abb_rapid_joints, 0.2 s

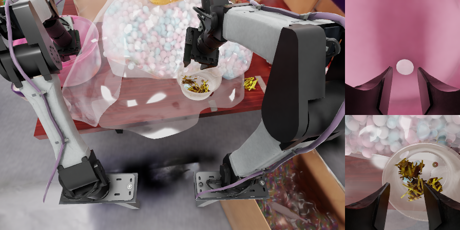R joints 10 91 67 -33 -5 16, 369 -101 112, 53 18 -83, -1 -98 -22, 54. L joints 20 135 114 -51 3 8, 474 353 31, 32 6 -94, 19 -98 0, 40. Camera -86 -12 564, 50 -2 -87, -3 -100 1
T_ROB_R: MoveAbsJ [9.6,91.0,67.1,-32.6,-5.3,15.5], vmax, fine, tool0;
T_ROB_R: g_MoveTo 53.6;
T_ROB_L: MoveAbsJ [19.6,134.6,114.5,-50.9,3.0,8.0], vmax, fine, tool0;
T_ROB_L: g_MoveTo 39.6;

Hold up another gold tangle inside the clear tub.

T_ROB_R: MoveAbsJ [10.1,98.0,69.2,-33.4,-5.2,16.1], vmax, fine, tool0;
T_ROB_R: g_MoveTo 54.5;
T_ROB_L: g_MoveTo 40.5;
